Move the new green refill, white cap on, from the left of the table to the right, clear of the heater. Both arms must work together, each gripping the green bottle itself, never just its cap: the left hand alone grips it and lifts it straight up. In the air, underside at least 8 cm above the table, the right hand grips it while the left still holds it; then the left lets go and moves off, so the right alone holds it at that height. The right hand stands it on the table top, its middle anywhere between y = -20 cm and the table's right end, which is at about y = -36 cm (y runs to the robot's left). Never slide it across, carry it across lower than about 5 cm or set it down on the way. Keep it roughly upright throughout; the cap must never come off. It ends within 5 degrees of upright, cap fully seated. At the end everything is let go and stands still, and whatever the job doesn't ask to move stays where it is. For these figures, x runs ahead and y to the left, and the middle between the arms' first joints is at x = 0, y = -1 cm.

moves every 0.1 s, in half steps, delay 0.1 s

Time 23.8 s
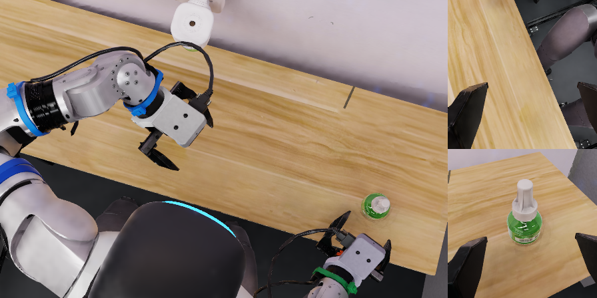C580 R563759262551546573580504441078e514715197 L490723286552575459439499421079e426685286

R501496497
R503496496
R504496498
R504496498
R503496496
R503496496
R502496499
R504496498
R504496498
R504496498
R504496498
R504496498
R502496499
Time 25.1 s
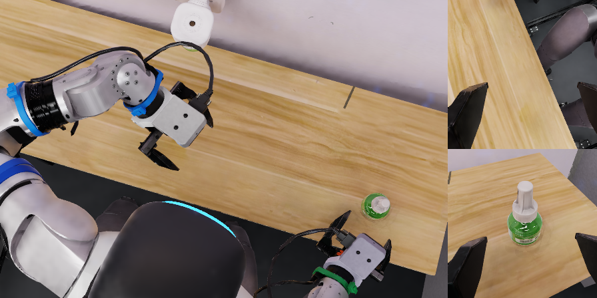C580 R563759262551546573580505441078e514715197 L490723286552575459439499421079e426685286

R502496499
hold
hold
hold
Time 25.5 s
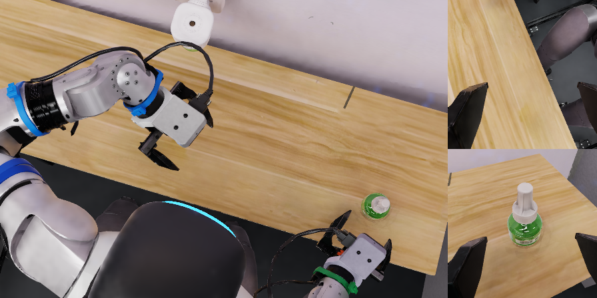C580 R563759262551545573580505440078e514715197 L490723286552575459439499421079e426685286

hold
hold
hold
hold
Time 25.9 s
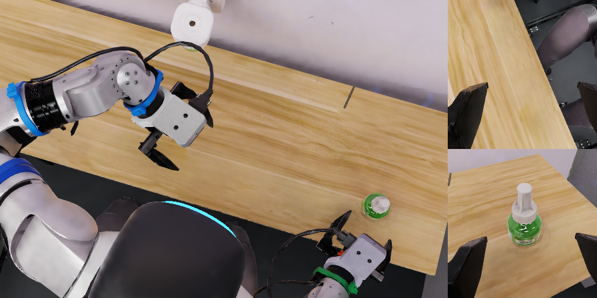C580 R563759262551545573580505440078e514715197 L490723286552575459439499421079e426685286

hold
hold
hold
hold
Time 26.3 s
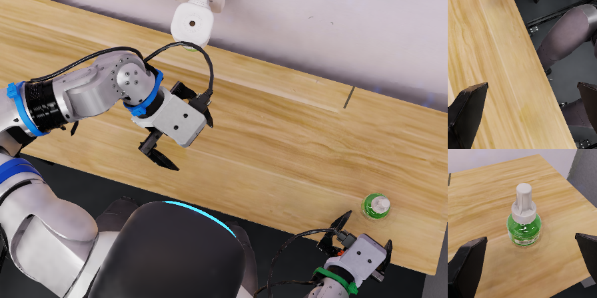C580 R564759262552545573580505440078e514715197 L490723286552575459439499421079e426685286

hold
hold
hold
hold
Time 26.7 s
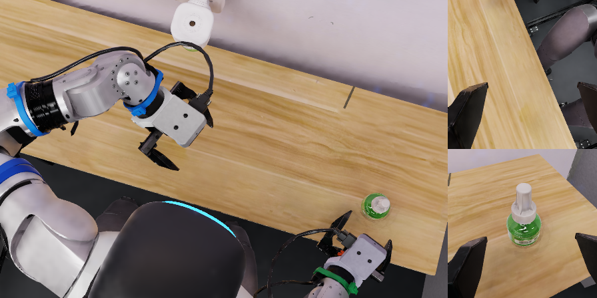C580 R564759262552545573580505440078e514715197 L490723286552575459439499421079e426685286

done
